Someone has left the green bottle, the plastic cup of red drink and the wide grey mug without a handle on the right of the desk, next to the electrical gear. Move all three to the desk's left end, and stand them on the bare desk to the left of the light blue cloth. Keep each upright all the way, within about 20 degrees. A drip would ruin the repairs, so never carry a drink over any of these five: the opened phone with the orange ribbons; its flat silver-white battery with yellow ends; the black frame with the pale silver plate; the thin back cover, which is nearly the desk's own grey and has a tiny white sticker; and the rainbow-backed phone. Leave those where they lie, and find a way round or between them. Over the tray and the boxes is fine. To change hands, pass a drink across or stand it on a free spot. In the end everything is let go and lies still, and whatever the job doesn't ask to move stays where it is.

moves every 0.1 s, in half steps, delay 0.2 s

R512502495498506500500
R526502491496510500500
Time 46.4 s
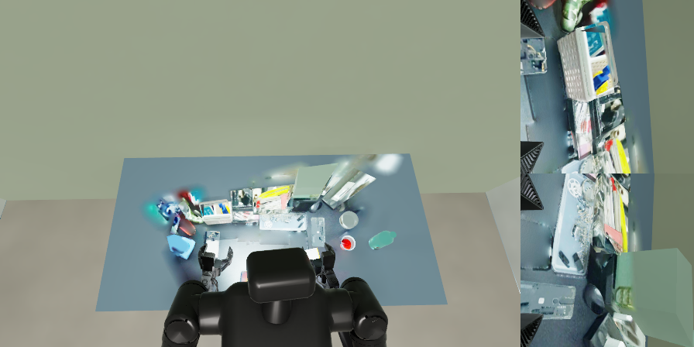C567 R563846304485560578599503517103e584755186 L454845305510558581599500487103e435756185

R551504482494520498500e524484493
R569506477492528496500e530482493
R576508468488530497500
R586508464486536499500
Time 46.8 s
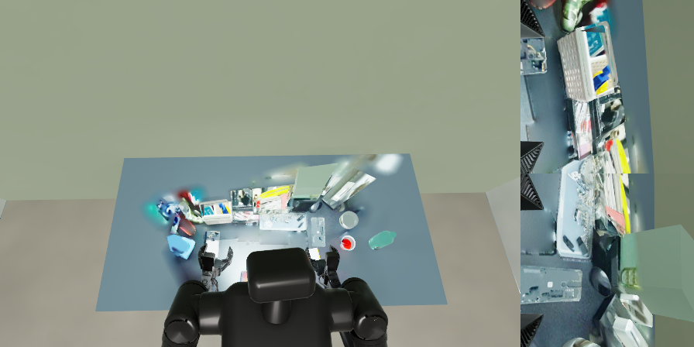C567 R571847302494563578600503505103e585753185 L454845305510558581599500487103e435756185

R600508465486540499500e511484488
R600508465486540499500e522486497
R591518480488532497500
R582528496490528500500
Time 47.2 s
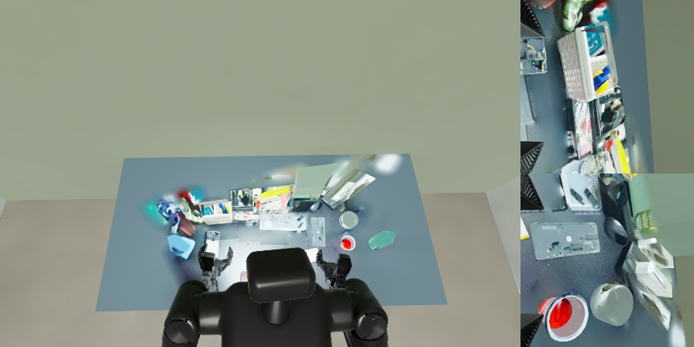C567 R589849295514570570597502478103e587751183 L454845305510558581599500487103e435756185

R567544519494520500500e524534541
R556552539498514500500e535542556
R532546540
R516532533
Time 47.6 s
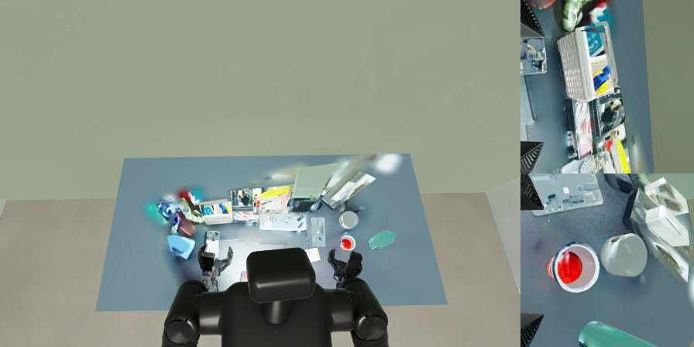C567 R605856295526574561592500460103e589754187 L454845305510558581599500487103e435756185

R503516518
R500504510e514504511
Re514498505
hold
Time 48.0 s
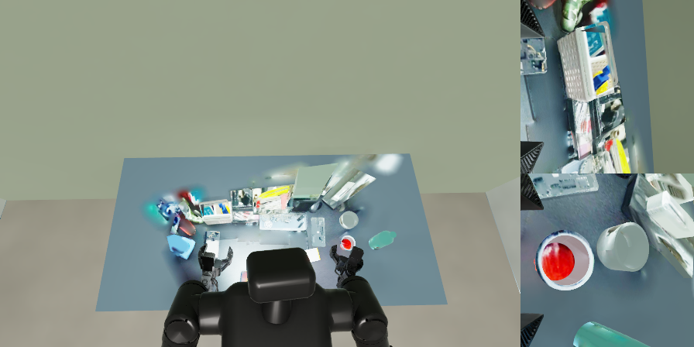C567 R608862300527574561591500459103e592759193 L454845305510558581599500487103e435756185

hold
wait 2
R504508508
R507516516498500498500
R511530531
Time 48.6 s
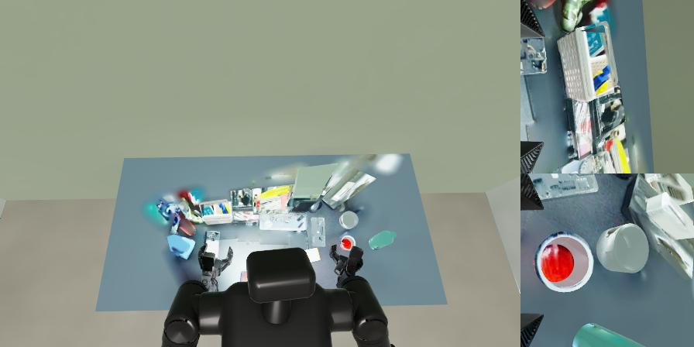C567 R608862300527574561591500459103e593759194 L454845305510558581599500487103e435756185

R514540539
R512536537e514524547
R510528533e516518541
R509524524
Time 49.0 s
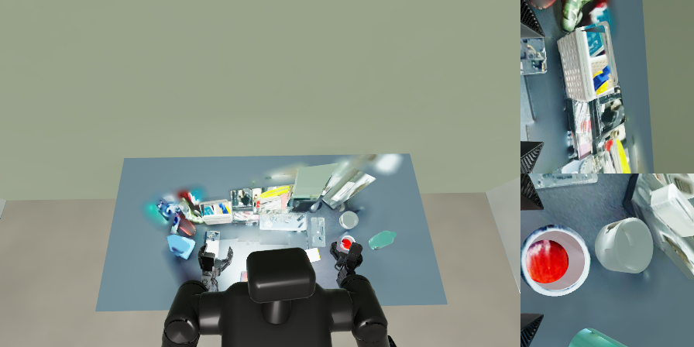C567 R611869305528575560591499459103e593763200 L454845305510558581599500487103e435756185

R507522520
R503512512500500500460
R500504506500500500460
R498500500500500500460
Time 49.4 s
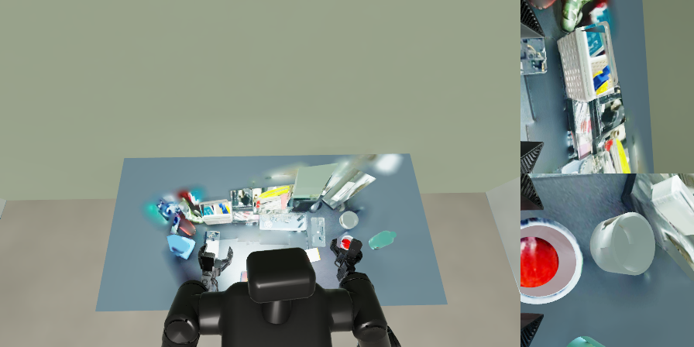C567 R613873309528575560591499459101e595766206 L454845305510558581599500487103e435756185

R498500498500500500460
R498502498500500500460
R498500498500500500460
R498500498500500502460
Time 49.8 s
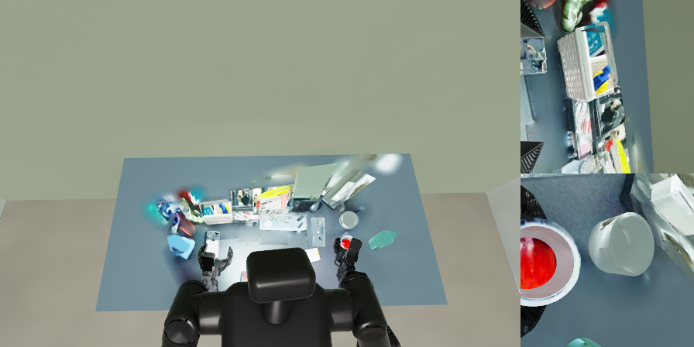C567 R613873310528574561591499459069e594767207 L454845305510558581599500487103e435756185

R498494498
R500488500
R504478502
R506470502
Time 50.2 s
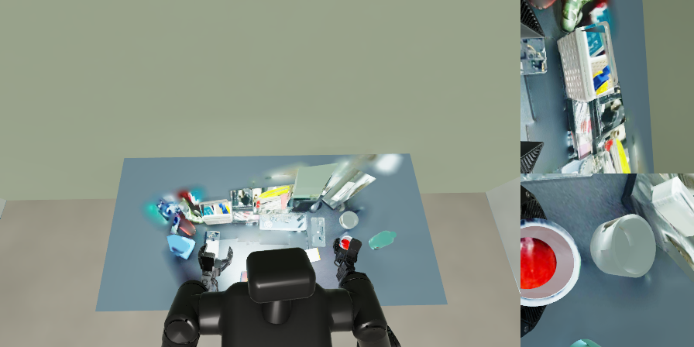C567 R612873309527575560591500459069e595766206 L454845305510558581599500487103e435756185

R506478502e518488495
R506490502e514494501
R502496502
hold
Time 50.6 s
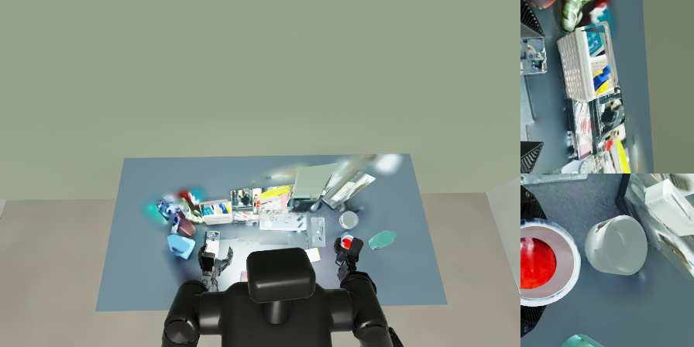C567 R612869310527575560591500459069e597764205 L454845305510558581599500487103e435756185

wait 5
R500484498
R498468494500498500490
R497468476500494498490
R494474458500492498490
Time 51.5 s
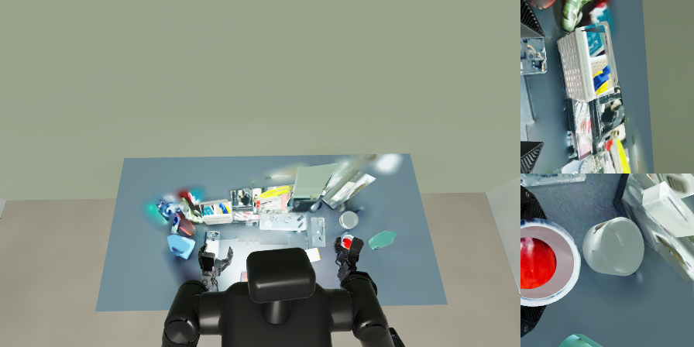C567 R612867310527575561591500459069e598763203 L454845305510558581599500487103e435756185

R482490425498486500490
R472496407498482500490
R461506390496480500490
R447506387498480500490
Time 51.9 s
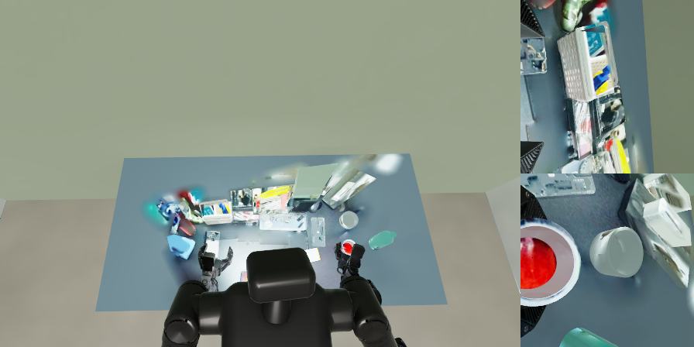C567 R609862301523574564594500467069e601756196 L454845305510558581599500487103e435756185

R435506393498480500490
R423510396496480502490
R410508412496478502490
R403508425496478502490
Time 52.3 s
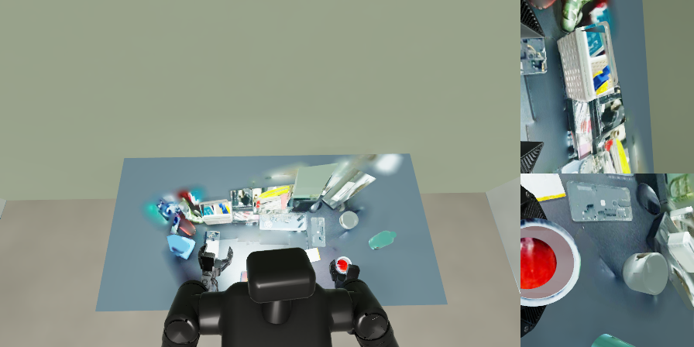C567 R598862281514573566598498481069e600747186 L454845305510558581599500487103e435756185

R393506443498480502490
R388504455498480502490e473500485
R383504472498480502490
R383504486498480502490
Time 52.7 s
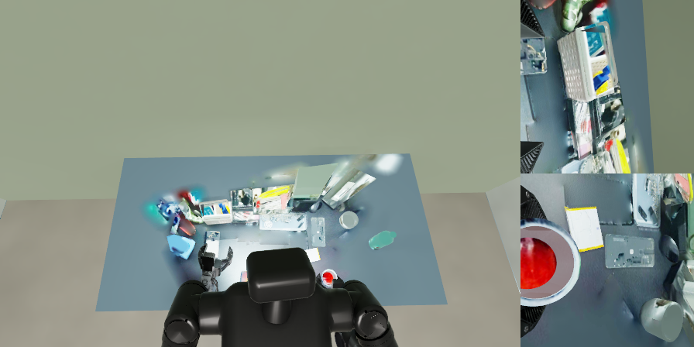C567 R579862268503574567600498497069e597744182 L454845305510558581599500487103e435756185

R381500514500480502490
R384498535502480502490
R397496561502480502490
R408498578502480502490
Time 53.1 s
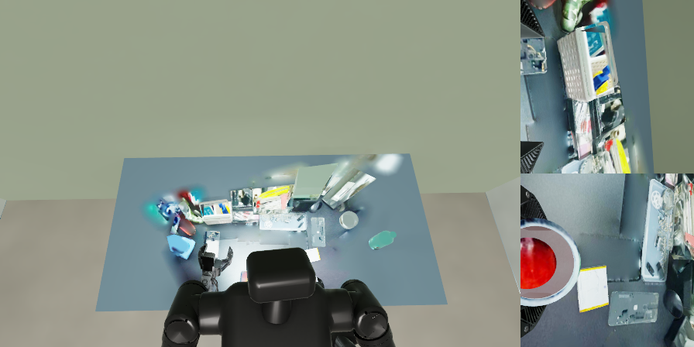C567 R556863266493575566599498512069e593747182 L454845305510558581599500487103e435756185

R423494600504478502490e501558558
R431496607502478502490e505560568
R435494613502478500490
R431492611504478500490
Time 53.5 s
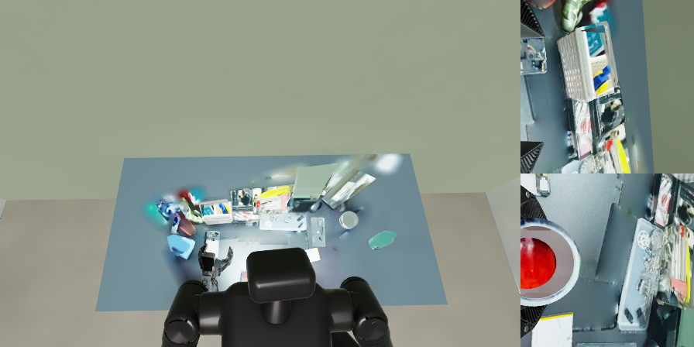C567 R538864280483576563596499526069e591757191 L454845305510558581599500487103e435756185

R417490600504478502490
R410494588502478500490
R398496571502478500490
R391494563502480502490e468542587
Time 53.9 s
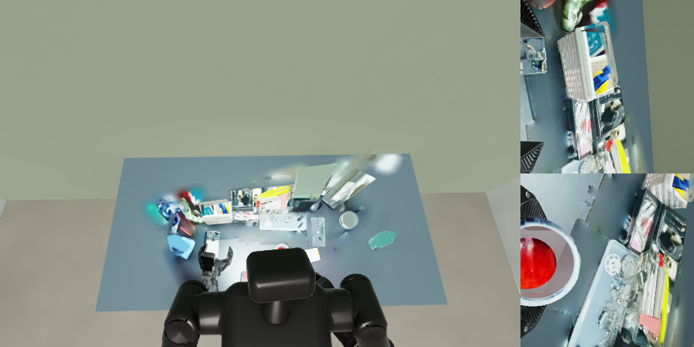C567 R524864299474575560591499541069e588768205 L454845305510558581599500487103e435756185

R392496547500480502490e468534583
R400496543502480500490
R422508530502484500490
R443520519502490500490
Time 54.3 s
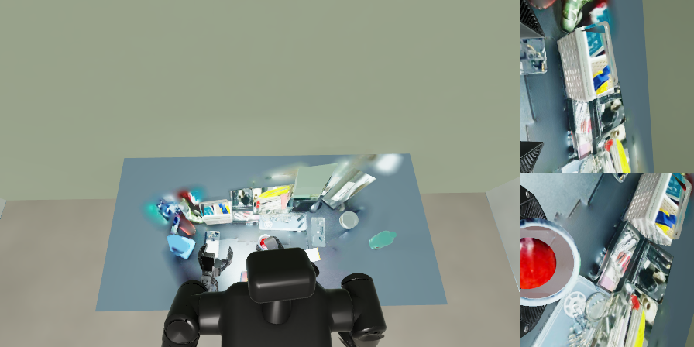C567 R504863309465575556584499554069e581775220 L454845305510558581599500487103e435756185

R471536511e488508545
R484544505e496506544
R502542506
R502534502
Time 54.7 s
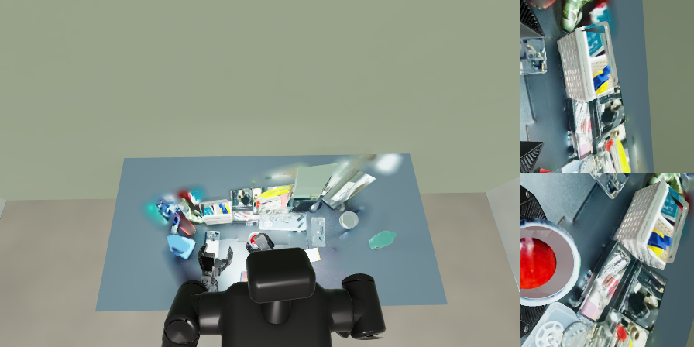C567 R494868312461575554581500558069e576778228 L454845305510558581599500487103e435756185

R496516502
R496504500e501500512
Re506500510
hold
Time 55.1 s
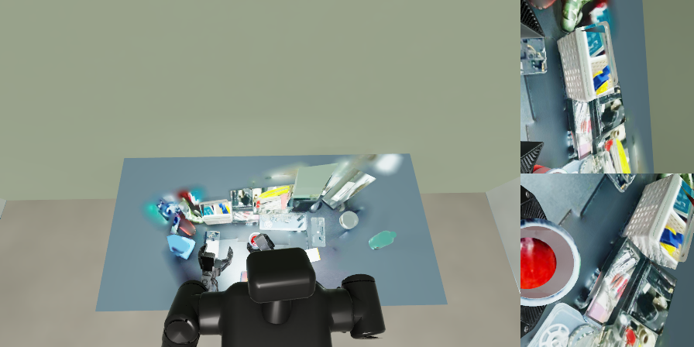C567 R494874313462575554581499558069e575778232 L454845305510558581599500487103e435756185

hold
hold
R500502502500498500535
R500500502500498500535
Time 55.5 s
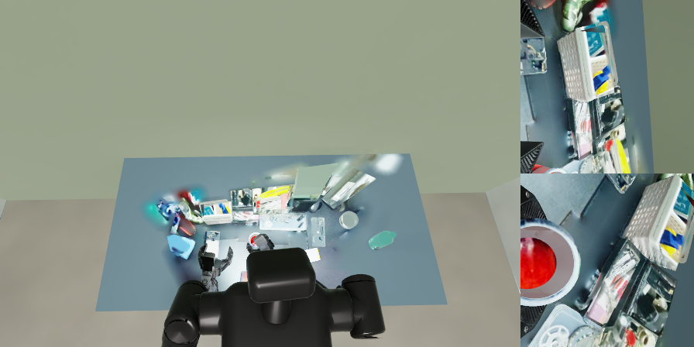C567 R494874313462575554581499559069e576778233 L454845305510558581599500487103e435756185

R500500500500500500531
R498500498498500500516
hold
hold
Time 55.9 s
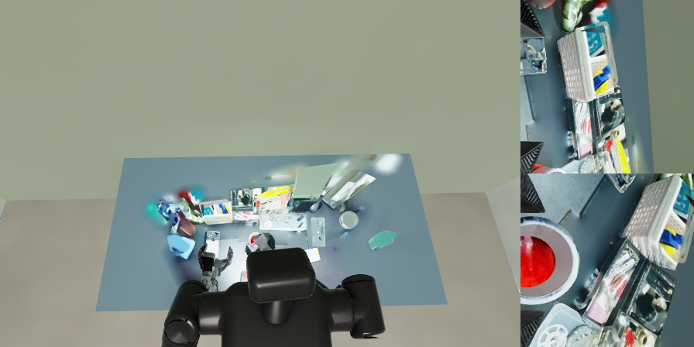C567 R494874313462575554581499559101e576778233 L454845305510558581599500487103e435756185

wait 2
R506486490
R515470479
R538448458 L518504497498504500500
R553430444 L536508494494506502500e478500509
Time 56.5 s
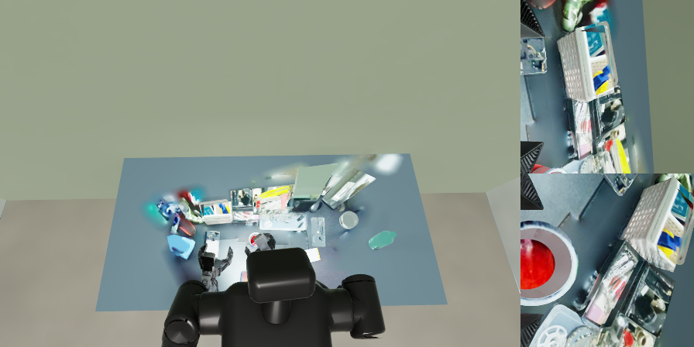C567 R494871312461575554581500559103e578778232 L454845305510558581599500487103e435756185

R578432454500510500500 L571514489488514501500e477506517
R598442467500518500500 L599518487486520501500
R625468492500526498500e569460449 L619520486486522503500
R636486510500532498500e556462459 L629524484484524503500
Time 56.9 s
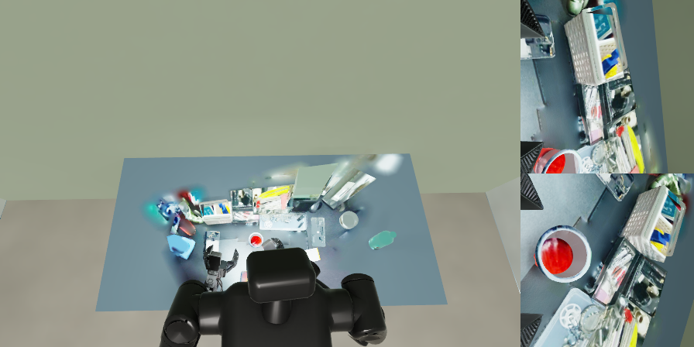C567 R506858304463574556583500556103e591773222 L463849302515564576598501481103e433757187

R645494525500534498500 L620530502486520501500
R643496525500534498500 L603536517488516501500e519550561
R647496527500534498500 L569536529494510502500e511544559
R645496525500536498500 L538528536500506500500
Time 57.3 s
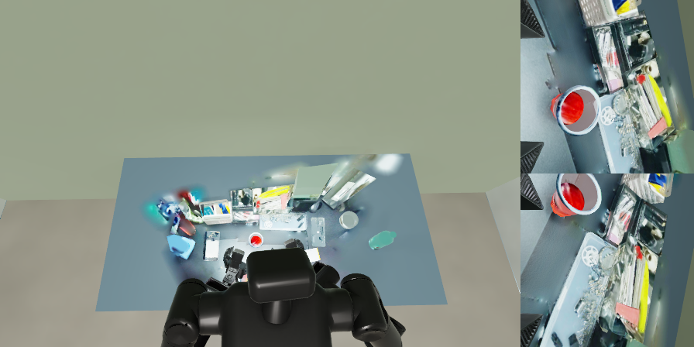C567 R531854307476574562593500536103e601766213 L487856298523573564594500466103e436763192

R649494527500536498500e512476467 L513518523
R645494525500534498500 L508504510
R645494525500536498500 L504498502
R645494525500536498500 L504498500e483502511
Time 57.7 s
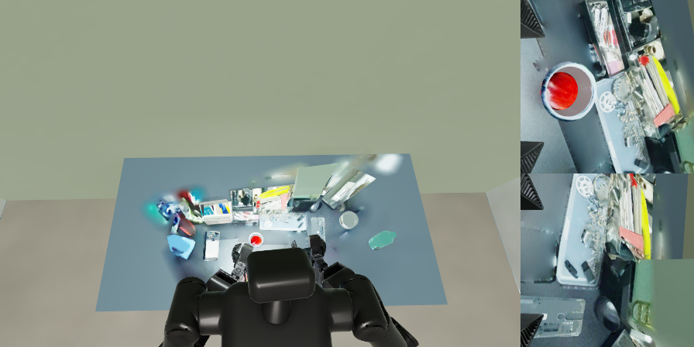C567 R559853312491575566599500513103e605761207 L493861302525574562593500463103e438768200

R647494527500536498500 L504498500e481502513
R647494527500536498500
R641502533500534498500
R636510539500532496500
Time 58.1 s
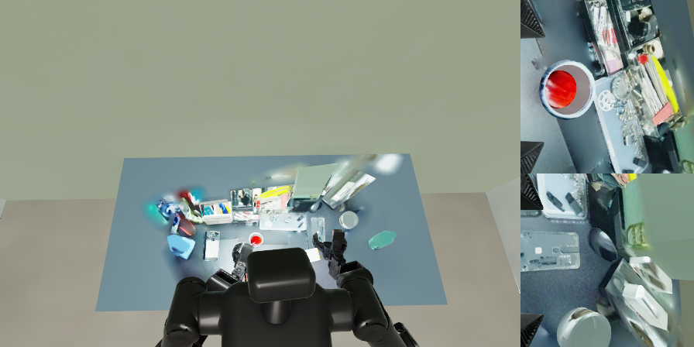C567 R587852318507575566599501488103e606759206 L494861303525574562593500463103e437769201

R610530553500524498500
R585548562502516498500
R549546554502508500500e479536559
R524538541 Le486500509
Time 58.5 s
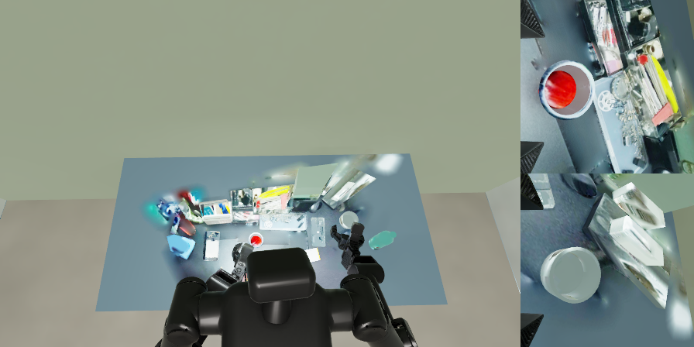C567 R611856326521575563595500469103e605763211 L494861303525574562593500463103e436769202

R509520522 Le488500509
R506506510
hold
hold
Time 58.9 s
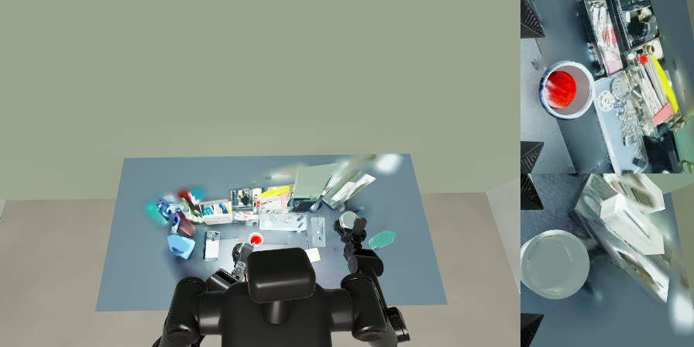C567 R615862333522574563594500467103e603768219 L494861303525574562593500463103e435769202

hold
hold
R504512504 L506510508
R506522508500502498500 L509518518
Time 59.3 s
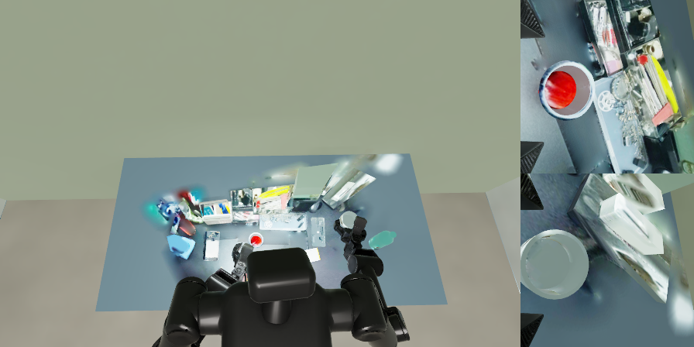C567 R616863333522574563594500467103e602768220 L494861303525574562593500463103e435769203

R511534521 L514532533
R513544531 L520540543
R514538533 L518538543
R511530531 L516530539e512520549
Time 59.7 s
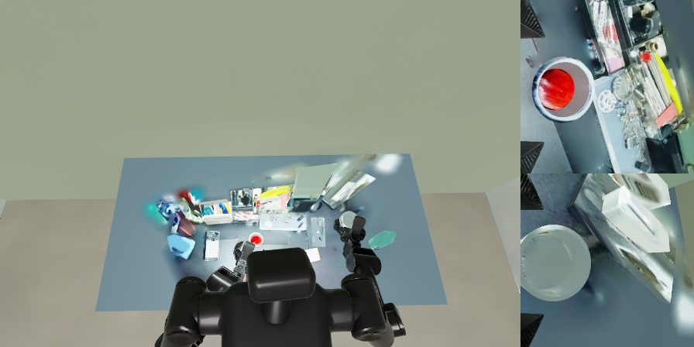C567 R617868335523574563594499466103e601770224 L495866306525575562593500463103e437771207

R507524524 L511524529e502514542
R507520520 L507520524
R503512512500500500460 L503512516500500502460
R502502506500500500460 L506502508500500500460
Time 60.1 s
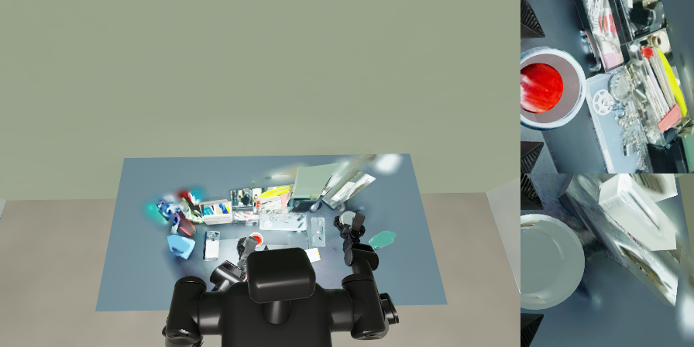C567 R619874340523574563594499466103e598772232 L498873312525574562593500463103e440775215

R500500502500500500460 L504498502500500500460
R500500498498500500460 L500500500500500500460
R506496500500502498460 L500500500500500500460
R506496500500502500460 L500500500500500500460
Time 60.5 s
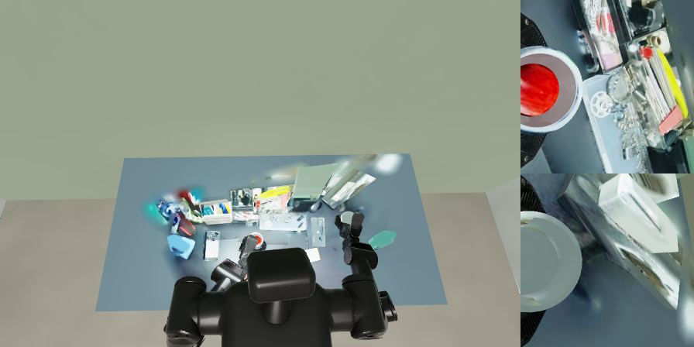C567 R619875341522575563594500467085e598772233 L498873314525574562593500463071e441776216

R502496500 L500500500500500500460
R504490502 L500494500
R506484502 L500488500
R508472502 L500478500
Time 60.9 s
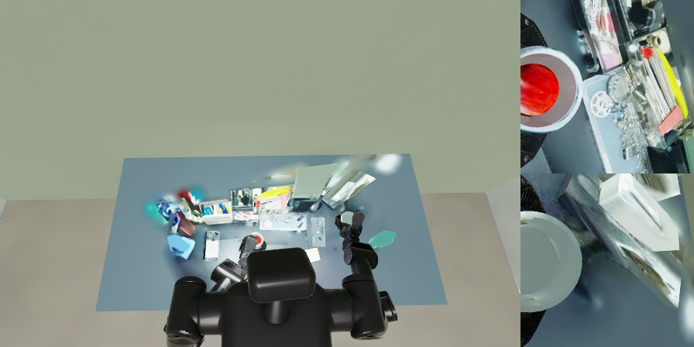C567 R619875341523575562594500466085e598772233 L498873314525574562593500463071e441776216

R510466502 L498474498e474494499
R508476504 L498482498e478496503
R508488502 L498492500
R506496502
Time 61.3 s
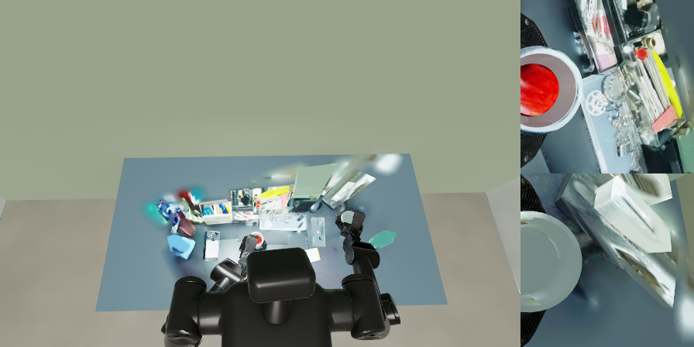C567 R618871341522575562594500466085e600771231 L499870313525575562593500464071e439775216

R508496502
R508494502
R506494504
R506496504
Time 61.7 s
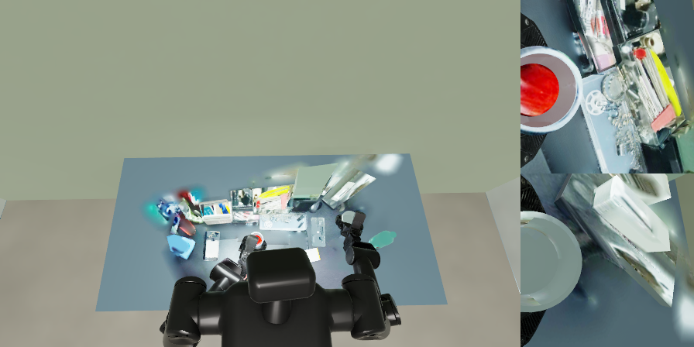C567 R619871341522575562594500466085e600771231 L498869313525574562593500463071e438775216

R504498502
hold
hold
hold
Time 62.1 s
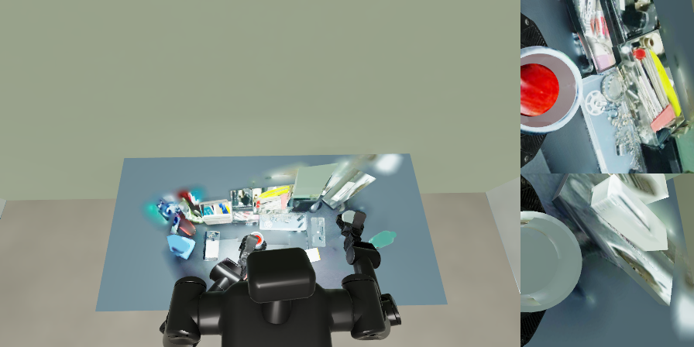C567 R619870341523575562594500466085e600771230 L498869313525574562593500463071e437775216

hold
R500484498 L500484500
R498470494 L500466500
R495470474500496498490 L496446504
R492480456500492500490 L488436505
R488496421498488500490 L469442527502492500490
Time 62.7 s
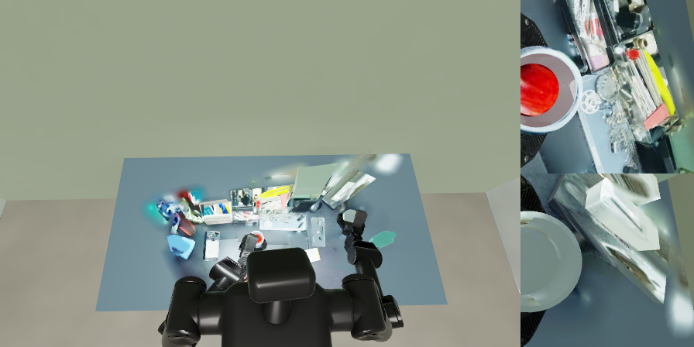C567 R619866341523574563594500466085e602770228 L499864314525574562593500463071e436774215

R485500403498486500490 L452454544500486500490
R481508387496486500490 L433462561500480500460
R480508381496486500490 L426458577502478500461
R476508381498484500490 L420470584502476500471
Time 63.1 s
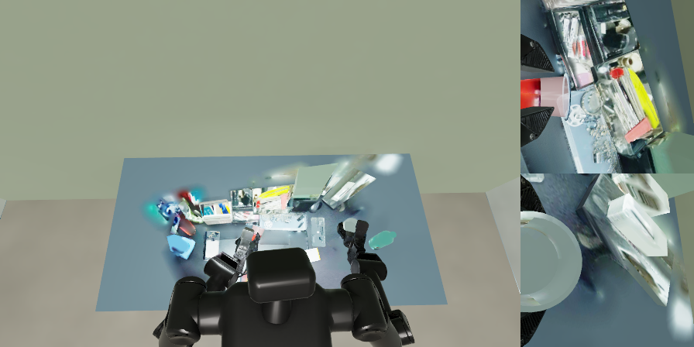C567 R617863327518574565597499474085e605765216 L492854320521575563595500469034e434773215

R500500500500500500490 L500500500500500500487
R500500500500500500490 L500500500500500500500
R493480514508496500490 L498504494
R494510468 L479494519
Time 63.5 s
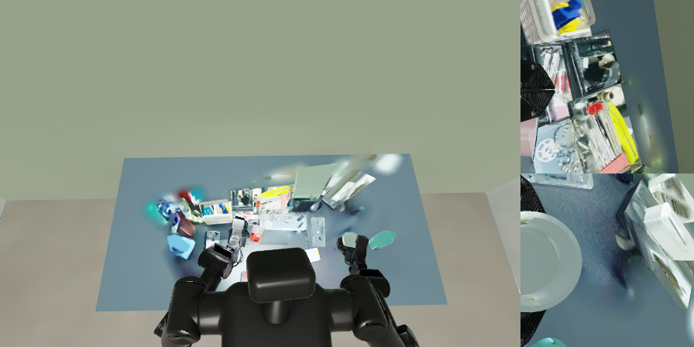C567 R615864315515574565598499479085e607759206 L484850328516574565597500477000e434774218

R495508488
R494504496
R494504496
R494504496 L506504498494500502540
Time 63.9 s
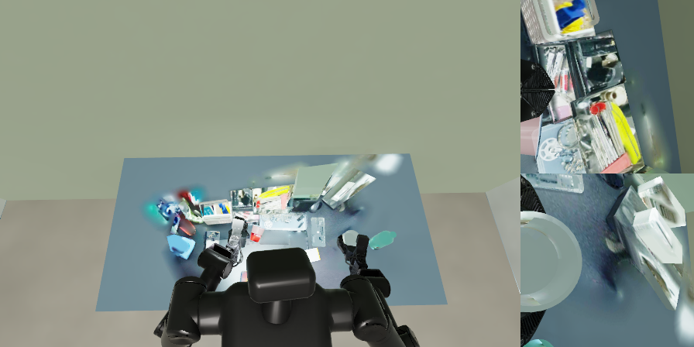C567 R615863314514573567598499480085e607759206 L482849329515574565598500478000e435775218

R496502498 L508504498488502503540
L520502503478502505540
L524502505470502507540
L533498514466504506540e550522594
L531500516464504508540e557514611
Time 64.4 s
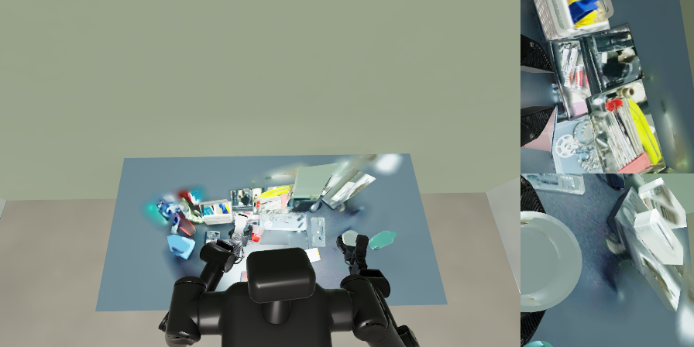C567 R614863314514573566598499480085e607759206 L484853326513584553597501476044e439777224

L531500520463504510539
L535500518463504510526
L543500514462504508515
L541500512461504510505
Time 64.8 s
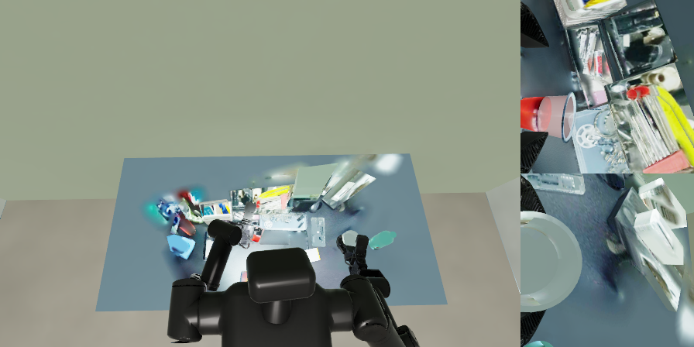C567 R614863314514573566598499480085e607759206 L489855325506596526596501473094e450779244

L520508509459506514500e517448645
L523504513463506512500e521434639
L517498515477504511500
L505498514486504509500
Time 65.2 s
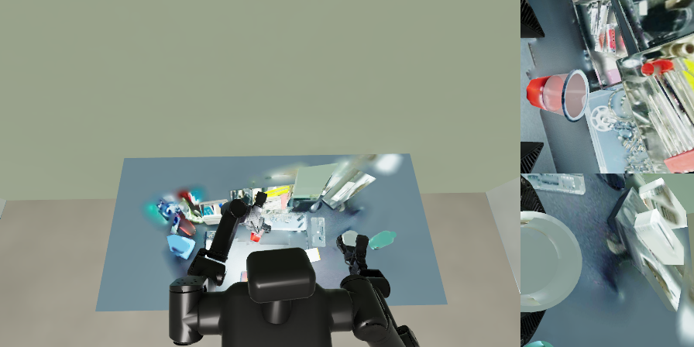C567 R614863314514573566598499480085e607759206 L498857324501600497595498470104e458772269

L504498508492502504500
L496496508
L500498504
hold
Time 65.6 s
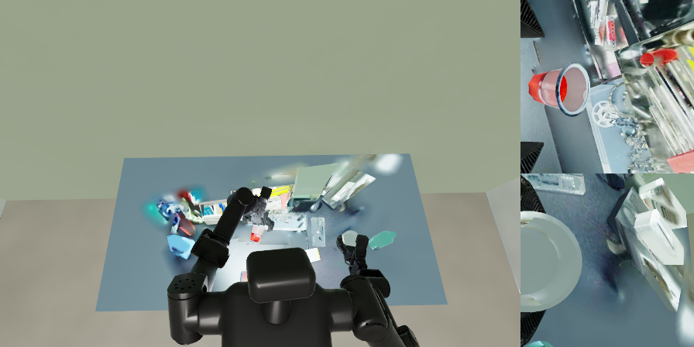C567 R614863314514573566598499480085e607759206 L499857325497599488595499468104e460764282

hold
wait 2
L498518496
L498532494
L490558490502500504500
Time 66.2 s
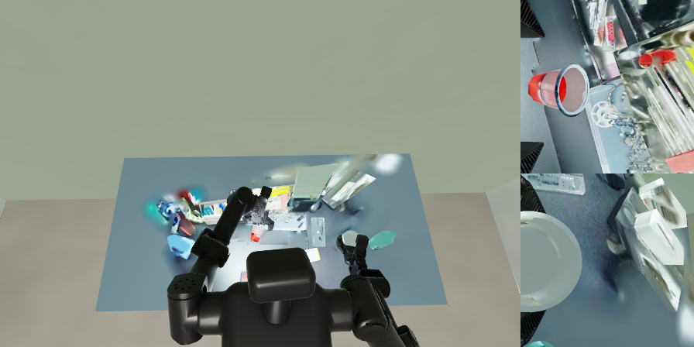C567 R614863314514573566598499480085e607759206 L500857325497599488595499468104e460764283

L488576489
L487572487e511480523
L488556493e517474529
L480542503502504506500
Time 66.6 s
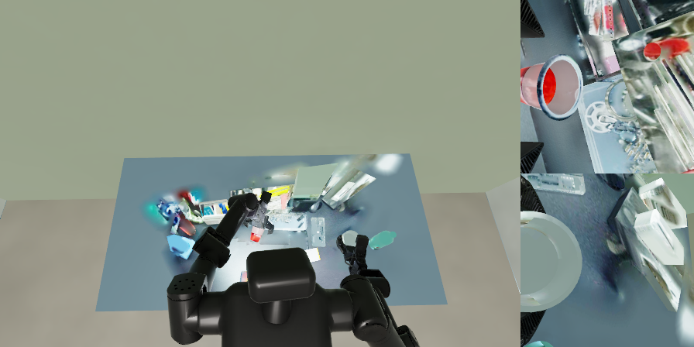C567 R614863314514573566598499480085e607759206 L500870323497599488595499469104e461763284

L484534501
L494516504500502502460
L490504506500502504460
L492498508500502504460
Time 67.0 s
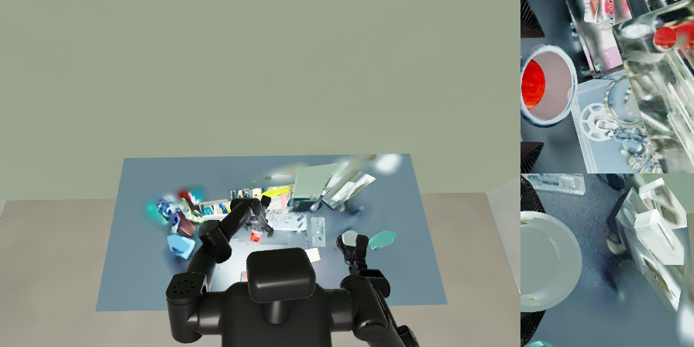C567 R614863314514573566598499480085e607759206 L499878322497599488595499469101e464759288

L496500504500502502460
L496500504500500502460
L498500504500500500460
L500500502500500500460
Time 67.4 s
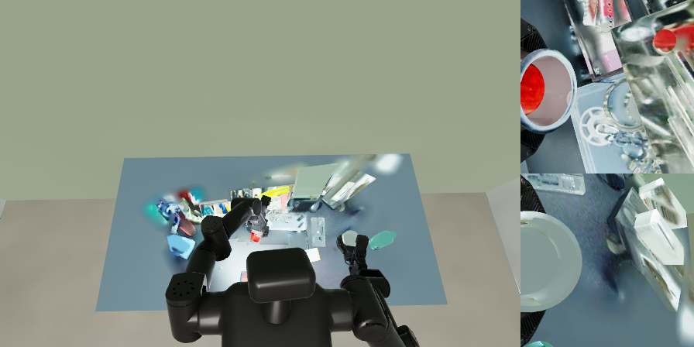C567 R614863314514573566598499480085e607759206 L498878322496599488595500468063e465757289

L500500500500500500460
L500492498
L500486498504500498490
L498476494508500496490e425532472
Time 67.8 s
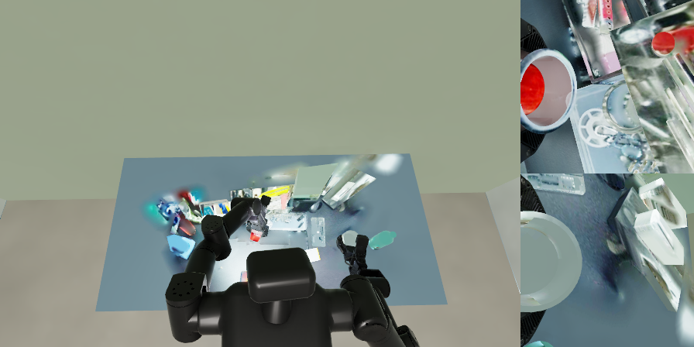C567 R614863314514573566598499480085e607759206 L498878323495599488595501468063e463758289

L495474486510498494490e414538460
L499486482504498494490
L499500484
L502502490
